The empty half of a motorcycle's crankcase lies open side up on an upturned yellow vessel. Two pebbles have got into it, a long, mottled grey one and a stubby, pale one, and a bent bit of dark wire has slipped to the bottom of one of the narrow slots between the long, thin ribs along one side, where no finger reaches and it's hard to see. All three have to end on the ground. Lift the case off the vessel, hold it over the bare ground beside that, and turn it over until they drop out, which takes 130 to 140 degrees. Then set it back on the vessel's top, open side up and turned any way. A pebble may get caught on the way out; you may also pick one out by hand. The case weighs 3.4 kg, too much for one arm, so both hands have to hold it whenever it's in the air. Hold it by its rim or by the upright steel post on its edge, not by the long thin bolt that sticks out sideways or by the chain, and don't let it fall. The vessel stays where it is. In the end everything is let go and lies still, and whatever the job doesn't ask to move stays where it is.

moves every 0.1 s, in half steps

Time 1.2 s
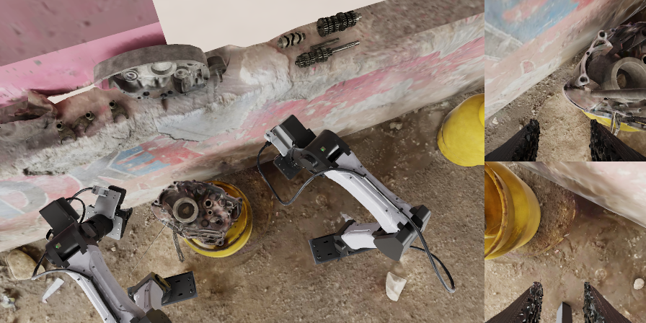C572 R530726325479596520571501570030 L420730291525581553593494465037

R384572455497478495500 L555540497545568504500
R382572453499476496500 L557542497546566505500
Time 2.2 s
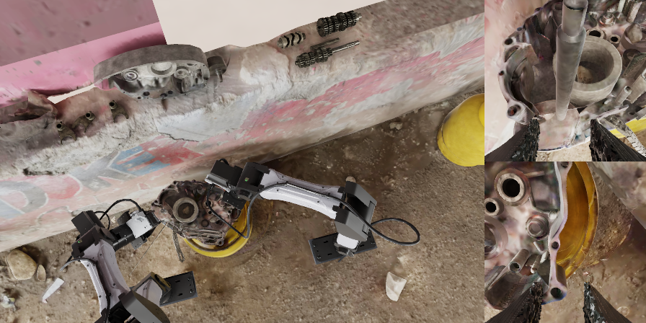C572 R496753310480598509546501589030 L436751290556564553556518419037

R491512493 L514486508512506493500
R496510493 L516486502509504490500
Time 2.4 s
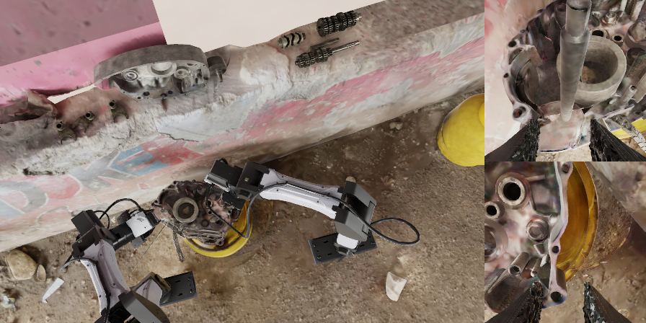C572 R496753310480597510546501589030 L436751291556563554555520419037

R498510491 L518488501507504490500
R500510492 L519488499505504489500
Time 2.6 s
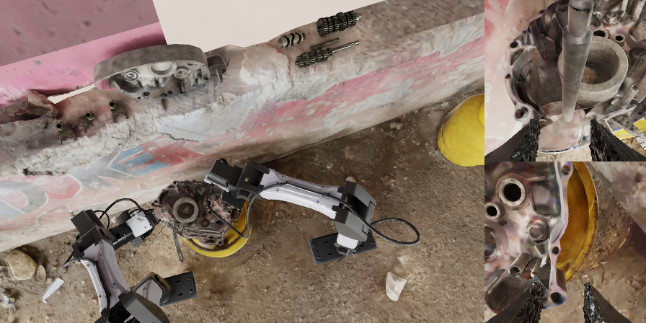C572 R495753310479597510546501589030 L436751291556563554555521419037

R500510492 L519488499503504488500
R500510492 L519488497504504487500
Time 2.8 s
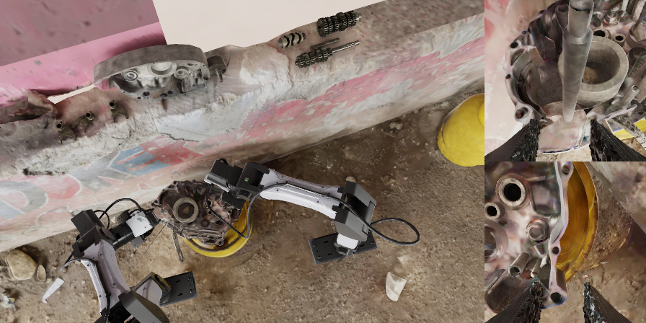C572 R495753310479597510546501589030 L436751291556563554555521419037

R500512492 L519488497504504487500
R500510492 L519488497504504487500
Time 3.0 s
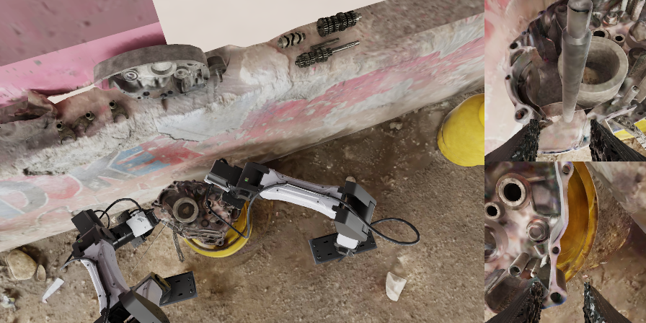C572 R495753310479597510545501589030 L436751291556563554554521419037

R500510492 L519488497503502488500
R500510492 L518488497503502488500
R500510492 L518488497503502488500
R500510492 L518488497503502488500
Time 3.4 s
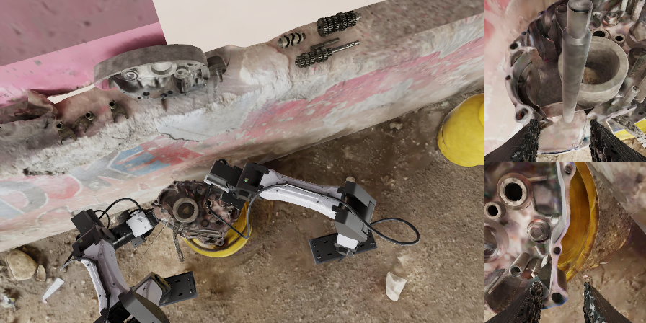C572 R495753310479597510545501589030 L436751291556563554554522419037

R502510494 L519488497501502488500
R503508497 L518488497501502488500
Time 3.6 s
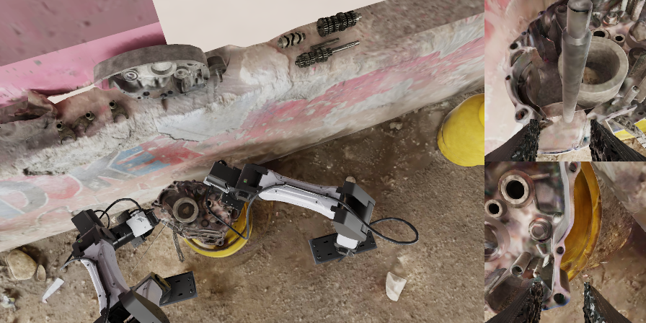C572 R495754309480598509544500590030 L436751291556563554554522419037

R502504499 L518488497503502488500
L518488497503502488500
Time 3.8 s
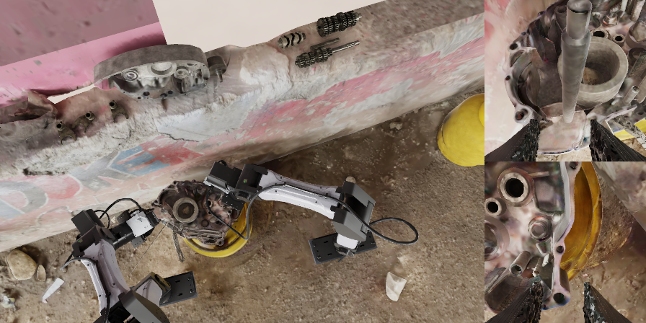C572 R495754309481598509544500590030 L436751291556563554554522419037

L518488497501502488500
L518488497501502488500
L518488497503502488500
L518488497501502488500
L518488497501502488500
L518488497501502488500
L518488497501502488500
R494514500 L519488507509502482495
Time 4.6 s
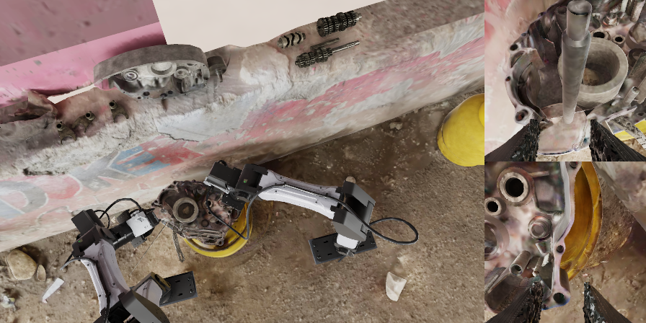C572 R495754309481598509544500590030 L436750291557562554554522419036

R487528503 L518490517517504478495
R484546504 L525502523520506472500
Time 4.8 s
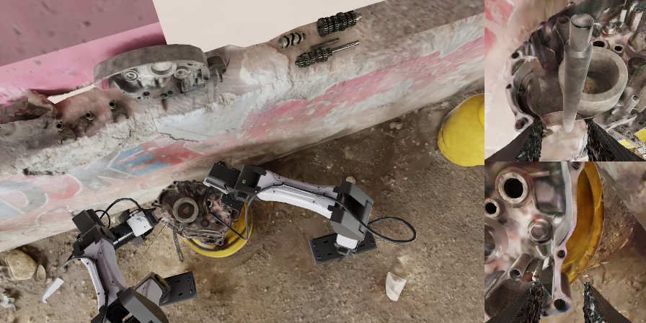C572 R495757309481598509544500590030 L437750292560557555555521419033

R483554508 L531512529522506473500
R483550508 L537514531521508475500
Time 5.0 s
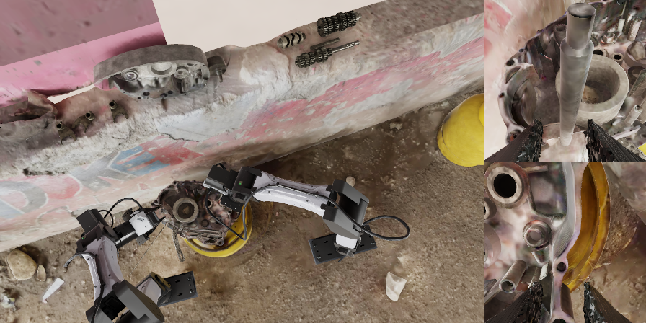C572 R494762309483598508544500590030 L440753294565551556554520418033

R481544509 L536508535521506477500
R481532509503502505493 L526502532518504480493
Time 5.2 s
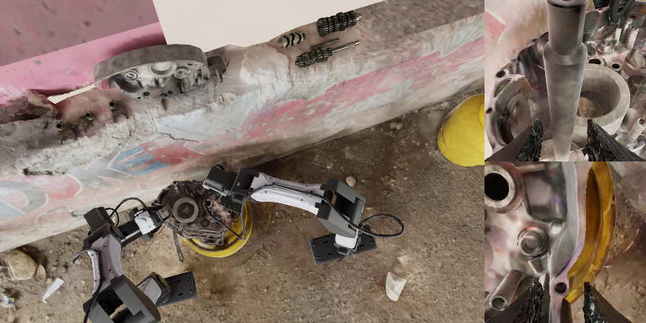C572 R494766309483598508544500590029 L443754295569546556553520418031

R483524508503502505493 L521498529516500481493
R486514506503502505492 L511494522512500487492
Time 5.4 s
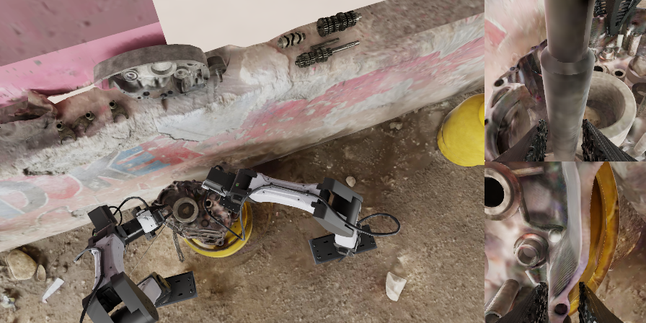C572 R493768310482598509544500590023 L445755297571542557553522418026

R490506506 L506494514507498490500
R493500504 L500494508504498495500
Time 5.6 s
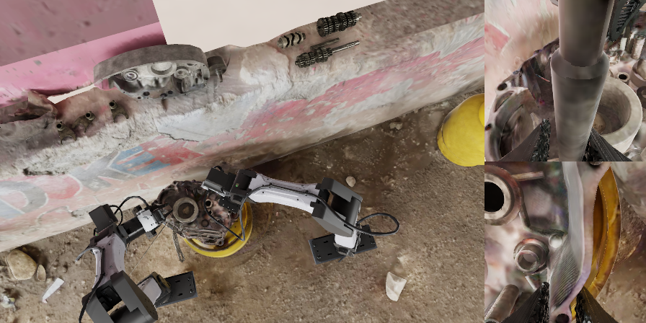C572 R492768310481598509544500590020 L445755298571540558553522419023

R497498503 L502498501499498496500
R499498502500502500480 L501500496497500497478
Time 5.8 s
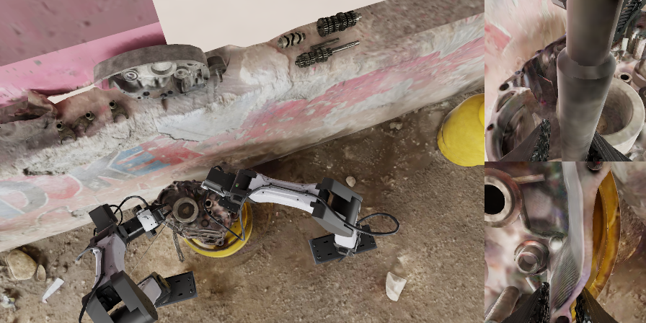C572 R492768310481598509542500591015 L445755298571540558554521419017

R500496500500502500480 L502502494494498498478
R501498504500506500490 L498500499498498499490
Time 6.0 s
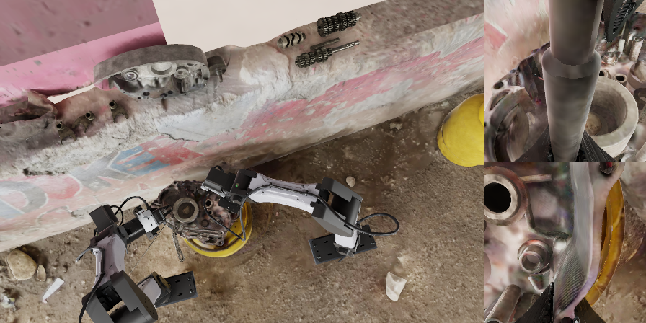C572 R492768309480598508541501591010 L446755298572540557554520418011

R501498504500508500490 L498500501499498502490
R501498504502508501490 L496500501499498502490
R501498504502508501490 L496500501
R501498504502508501490 L496500501
R501498504502508501490
R501498504502508501490
R501498504500508500490
R491464510504506507490 L497468510511500497490
R484430514506504514490 L497434520522502494490
R479394517506506522490 L496400524529504492490
R474356518508508529490 L496364528538504492490
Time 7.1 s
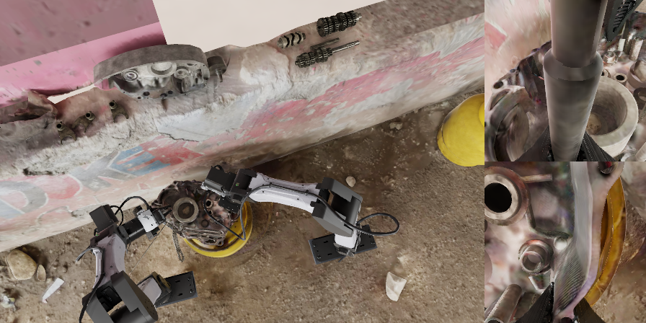C572 R492768309480598507541502591010 L446755297571540557554520418011

R472332519506508537490 L498332531537506494490
R474310520505510543491 L503300534540506497490
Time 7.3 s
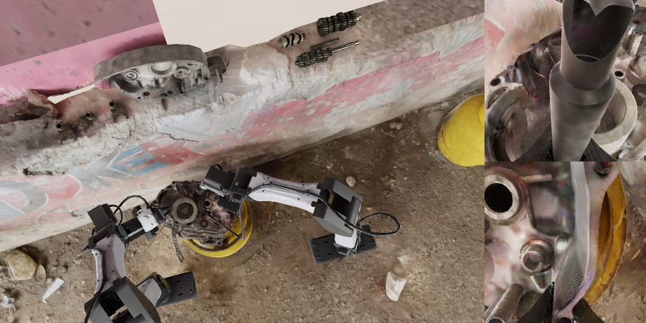C572 R491766309479598505541504591009 L445753297569546555553519417011

R469302523502510554491 L511270542539508502490
R465302521501506565491 L521250545538510506490
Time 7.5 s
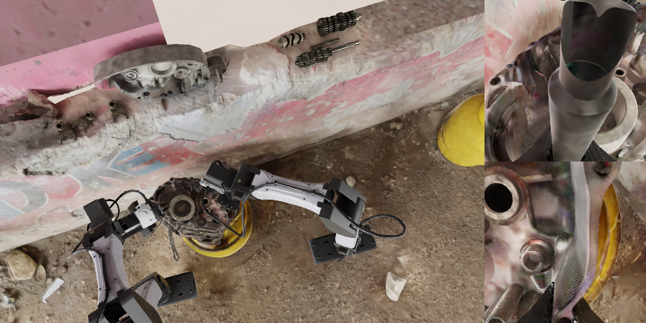C572 R490760310474596504543508590009 L445745299567552554551521416011

R472308519495504569491 L534240549538508513490
R480316513492500573491 L545238548541504518490
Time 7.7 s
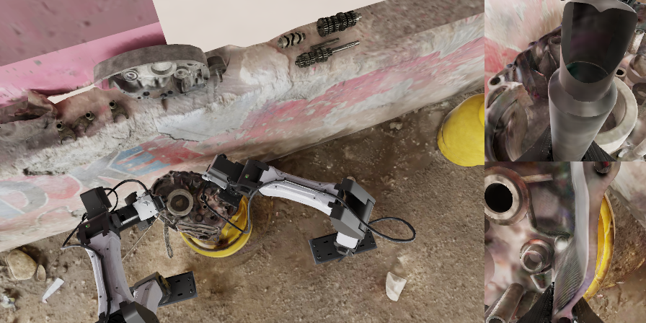C572 R490754311466594502544514589009 L446735301563558551547523415011

R505332505490494566491 L560238546550498516490
R524344496490490559491 L569236544556494514490
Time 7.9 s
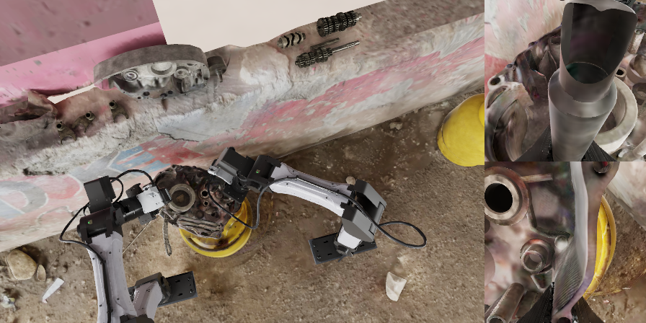C572 R491750312460592500544519588009 L449728303560564549545524414011

R526352495494488550491 L568248540565492506490
R522358496497488547491 L560256537571492499490
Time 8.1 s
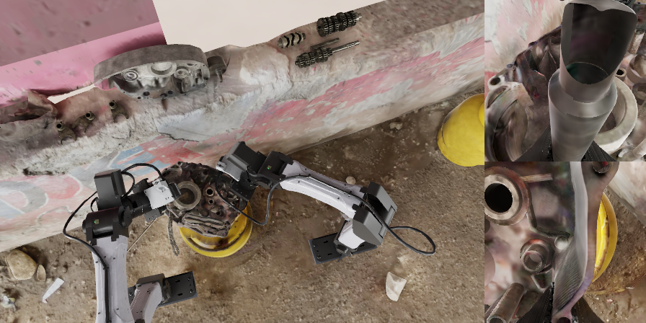C572 R495747312455589496542525588009 L454722304556568547544524414011

R505374495501490542491 L538278535576494494490
R491386493503492540491 L521294535577496492490
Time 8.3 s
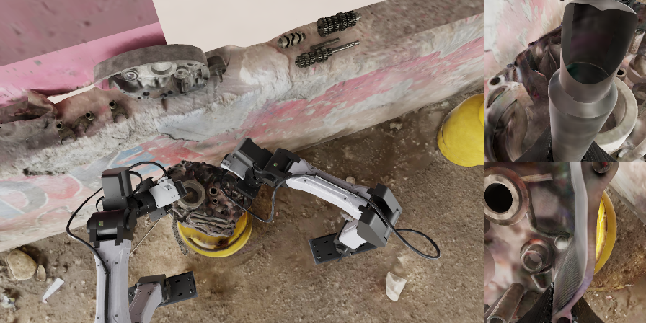C572 R498744312454589494540526588009 L457719304554570547546523414011

R481392493504494538491 L511304536579500493490
R478390496506496539491 L508302538581500493490
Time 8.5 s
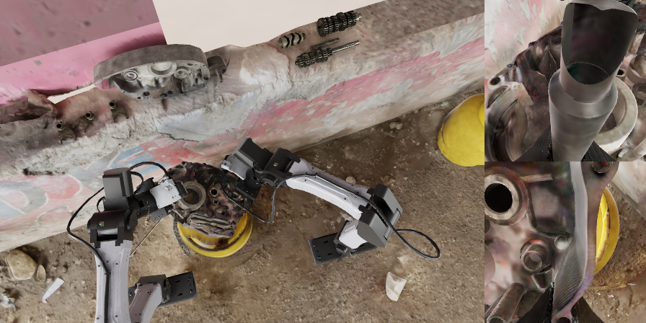C572 R499745312454589492539528588009 L458719303554570546546522414011

R478390498508496539491 L508302539583500492490
R477390500508496539491 L508302539583500492490
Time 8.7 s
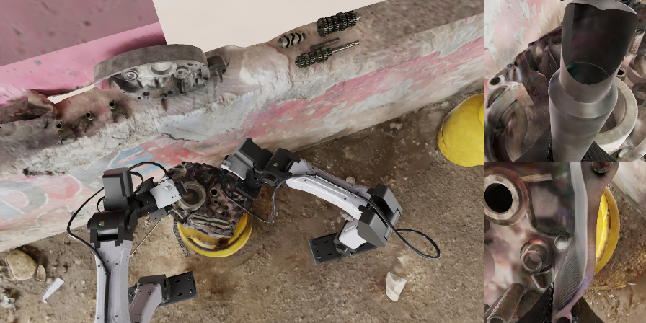C572 R499745312454589492539528588009 L458719303554571547546522414011

R477388500508496539491 L508302539583500494490
R477390500508496539491 L508302539583500492490
R477390500508498539491 L507302541583500492490
R477390500508498539491 L507302541583502492490
R491378504510496540491 L524284542585498492490
R504368507511494542491 L538266542589494492490
